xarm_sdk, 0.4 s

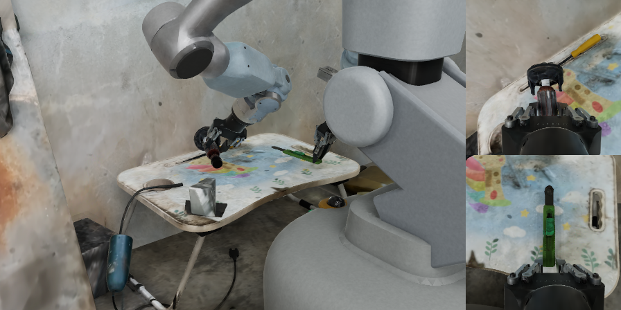R 328 -159 39, 34 6 -94, 13 -99 -2, 23. L 494 70 69, 69 4 -72, -38 -83 -40, 36. Camera -593 865 581, 73 -58 -37, -62 -78 0
right.set_servo_cartesian([328.0, -158.8, 38.9, -179.0, -19.9, 7.0])
right.set_gripper_position(193)
left.set_servo_cartesian([494.5, 70.4, 68.9, -150.9, -34.3, -41.7])
left.set_gripper_position(294)

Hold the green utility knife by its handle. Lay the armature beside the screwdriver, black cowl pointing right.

right.set_servo_cartesian([364.9, -160.6, 36.5, -179.8, -20.2, 25.0])
right.set_gripper_position(0)
left.set_servo_cartesian([521.6, 20.5, 70.7, -150.7, -33.9, -59.3])
left.set_gripper_position(0)
